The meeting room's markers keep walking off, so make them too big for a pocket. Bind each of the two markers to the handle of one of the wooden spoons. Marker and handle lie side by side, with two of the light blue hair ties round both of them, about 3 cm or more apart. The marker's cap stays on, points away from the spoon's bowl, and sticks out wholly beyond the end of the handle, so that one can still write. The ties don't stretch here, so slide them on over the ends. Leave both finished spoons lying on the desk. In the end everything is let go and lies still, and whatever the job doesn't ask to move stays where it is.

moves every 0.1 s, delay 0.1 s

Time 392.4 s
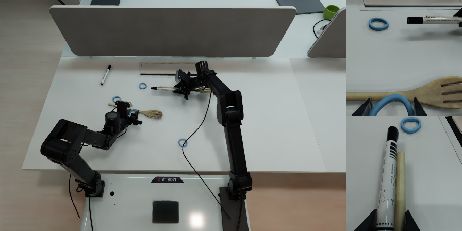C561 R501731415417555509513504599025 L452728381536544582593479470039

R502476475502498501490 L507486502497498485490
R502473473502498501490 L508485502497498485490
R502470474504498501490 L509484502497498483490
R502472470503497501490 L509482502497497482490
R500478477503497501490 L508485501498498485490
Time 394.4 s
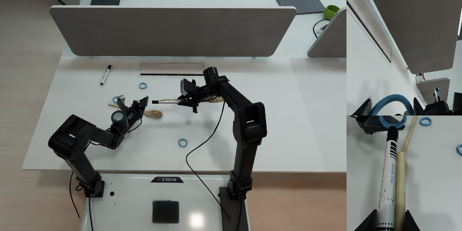C561 R506709382416555500502503600025 L469708385550511586524403499039

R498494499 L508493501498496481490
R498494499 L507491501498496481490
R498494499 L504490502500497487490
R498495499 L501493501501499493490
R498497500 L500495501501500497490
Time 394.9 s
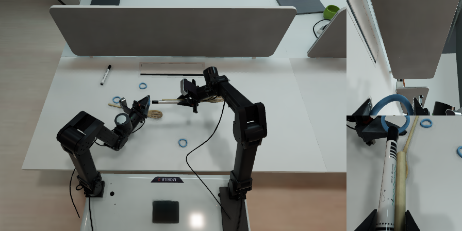C561 R506708381416554500501502600025 L472707385548504588502400503039

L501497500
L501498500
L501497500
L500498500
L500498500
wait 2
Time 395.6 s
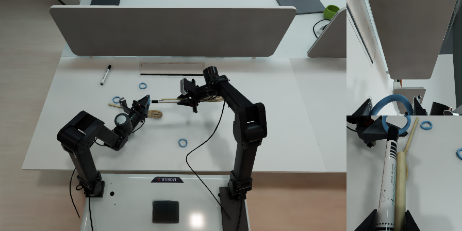C561 R505707381416554500501501600025 L472706385548502588501400502039

hold
L507503500
L513506499
L525506500
L531502502
L526501503
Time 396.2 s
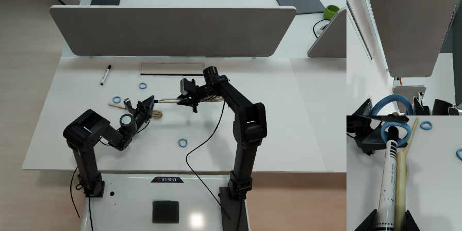C561 R505707381416554500501501600025 L479707385548501588500400501039

L517505502
L512506502
L513505501
L523504499499495502490
L532504499499490502490
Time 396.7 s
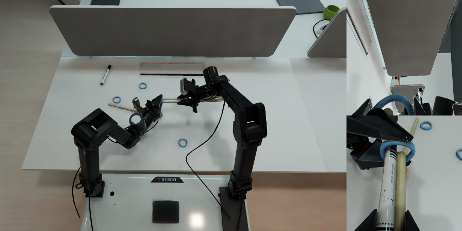C561 R505707381416554500501501600025 L488706386547500588499400501039

L528505498499490502490
L518506500498492502490
L515505501499494502490
L511504502499496502490
L509506499499499502490
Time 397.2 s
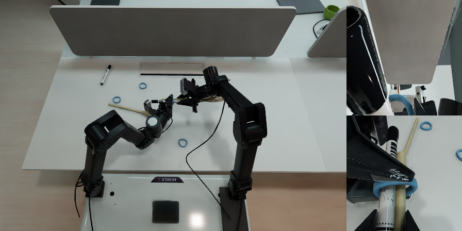C561 R505707381416554500501501600025 L499706386537500593499400501039

L502505500499499502520
L501505500499499502520
L500504497499500502517
L499505494
L492504481
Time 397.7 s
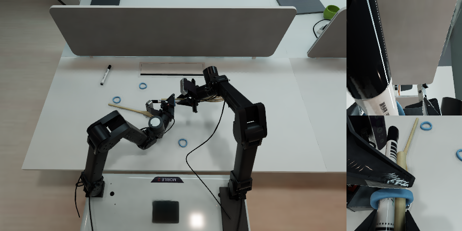C561 R505707381416554500501501600025 L501707385537501593500400501057

L486500471
L477496473501500506500
L471497480502501512500
L467499486502503517500
L468502488502504519500
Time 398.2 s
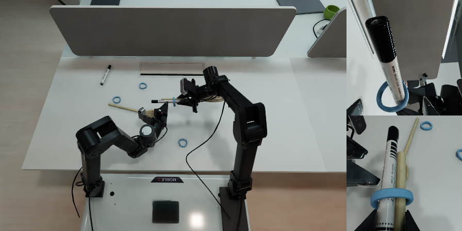C561 R505707381416554500501501600025 L491707375538504593509400501057

L470504493501504519500
L471505498501504520500
L470505505501505520500
L470506510501505520500
L471507513500505520500
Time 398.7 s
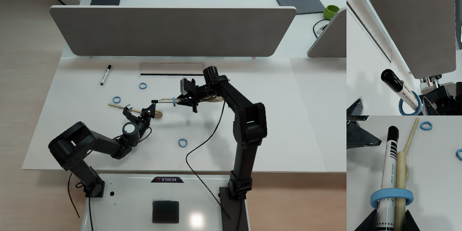C561 R505707381416554500501501600025 L475706374540511591534406497057

L471507514500505520500
L474508516500506520500
L477509518500506519500
L483511521500506519500
L486513523500505519500
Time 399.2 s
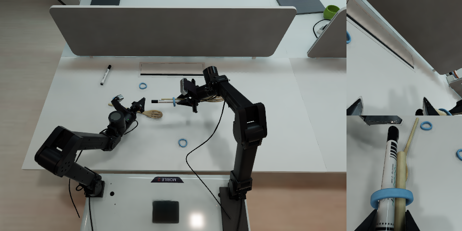C561 R505707381416554500501501600025 L462708383541521589558419493057

L492517526500505519500
L495519528500505519500
L497520530501505519500
L497520531501505519500
L497520530501505519500
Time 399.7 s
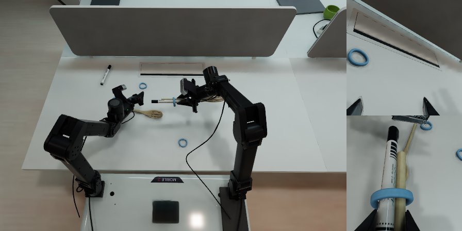C561 R505707381416554500501501600025 L458714397539530587577438487057

L496519530500505519500
L496518528500504518500
L497517524500504517500
L498513515500503512500
L497511513500503512500
